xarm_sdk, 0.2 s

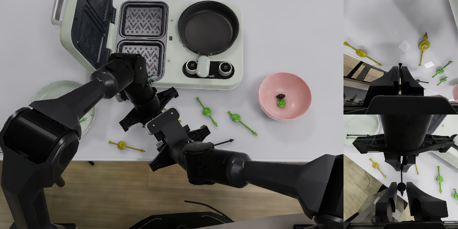R 221 37 56, 43 31 -85, 58 -82 -1, 20. L 268 69 41, -28 -21 -94, 58 -81 1, 2. Camera 2 -4 857, 34 4 -94, 0 -100 -4
right.set_servo_cartesian([221.3, 37.0, 56.4, -179.6, -32.1, 35.2])
right.set_gripper_position(200)
left.set_servo_cartesian([267.6, 68.9, 41.3, 179.6, 20.1, 35.5])
left.set_gripper_position(20)

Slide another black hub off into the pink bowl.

right.set_servo_cartesian([213.6, 28.5, 58.6, -180.4, -31.7, 35.5])
right.set_gripper_position(97)
left.set_servo_cartesian([277.0, 74.8, 36.4, 179.7, 19.9, 35.4])
left.set_gripper_position(0)
